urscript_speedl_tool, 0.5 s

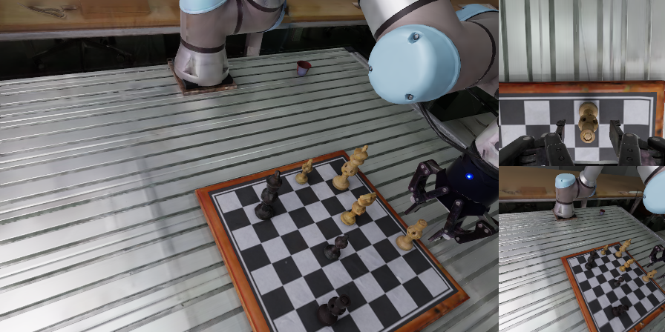R 372 407 271, 0 100 1, 42 1 -91, 52. Camera 500, 12 74 66, 99 -16 0

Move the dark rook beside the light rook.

speedl(in_tool([0.000, 0.000, -0.032, 0.00, 0.00, 0.00]), a=5)
rq_move(107)
